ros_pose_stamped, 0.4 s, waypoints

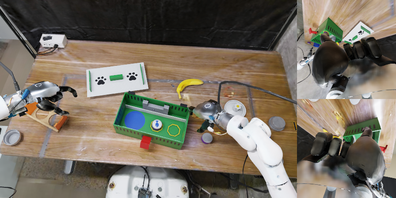R 453 -197 181, 2 2 -100, -94 -34 -2, 68, tips -36 -123 242, -33 -204 243, -7 -144 142, 13 -146 137, 32 -150 128. L 474 331 252, -9 -49 -87, 98 -18 0, 69, tips -41 130 234, -42 212 235, -12 153 144, 5 159 133, 24 162 123. Camera 111 -8 1038, 46 2 -89, 5 -100 0
right_pose: {position: {x: 0.4526, y: -0.1966, z: 0.1808}, orientation: {x: -0.820, y: 0.573, z: 0.000, w: 0.014}}
right_gripper: {position: 0.0682}
right_thumb: {thumb_x: -0.0358, thumb_y: -0.1226, thumb_z: 0.2416}
right_index: {index_x: -0.0333, index_y: -0.2036, index_z: 0.2426}
right_middle: {middle_x: -0.0075, middle_y: -0.1442, middle_z: 0.1421}
right_ring: {ring_x: 0.0127, ring_y: -0.1458, ring_z: 0.1372}
right_little: {little_x: 0.0321, little_y: -0.1496, little_z: 0.1279}
left_pose: {position: {x: 0.4737, y: 0.3313, z: 0.2517}, orientation: {x: 0.742, y: 0.618, z: -0.199, w: 0.166}}
left_gripper: {position: 0.0693}
left_thumb: {thumb_x: -0.0415, thumb_y: 0.1296, thumb_z: 0.2341}
left_index: {index_x: -0.0423, index_y: 0.2121, index_z: 0.2351}
left_middle: {middle_x: -0.0123, middle_y: 0.1527, middle_z: 0.1443}
left_ring: {ring_x: 0.0053, ring_y: 0.1586, ring_z: 0.1331}
left_little: {little_x: 0.0240, little_y: 0.1623, little_z: 0.1228}

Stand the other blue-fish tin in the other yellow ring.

right_pose: {position: {x: 0.4413, y: -0.2455, z: 0.1587}, orientation: {x: -0.806, y: 0.591, z: 0.027, w: 0.032}}
right_gripper: {position: 0.0711}
right_thumb: {thumb_x: -0.0358, thumb_y: -0.1227, thumb_z: 0.2416}
right_index: {index_x: -0.0332, index_y: -0.2034, index_z: 0.2426}
left_pose: {position: {x: 0.4737, y: 0.3313, z: 0.2518}, orientation: {x: 0.742, y: 0.618, z: -0.199, w: 0.166}}
left_gripper: {position: 0.0722}
left_thumb: {thumb_x: -0.0414, thumb_y: 0.1298, thumb_z: 0.2341}
left_index: {index_x: -0.0421, index_y: 0.2117, index_z: 0.2351}
